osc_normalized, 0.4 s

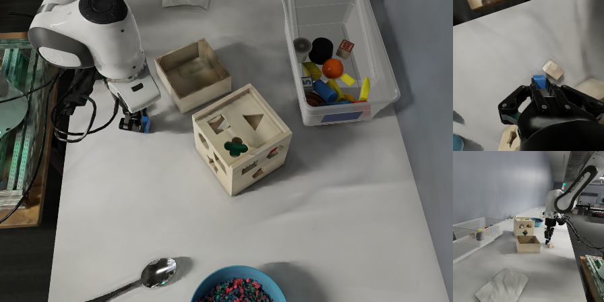R 374 -119 27, -1 0 -100, 25 97 0, 29. Camera 533 -614 842, 3 45 -89, 100 -7 0

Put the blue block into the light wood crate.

[0.230, 0.224, 0.416, 0.009, -0.005, 0.311, 1.00]
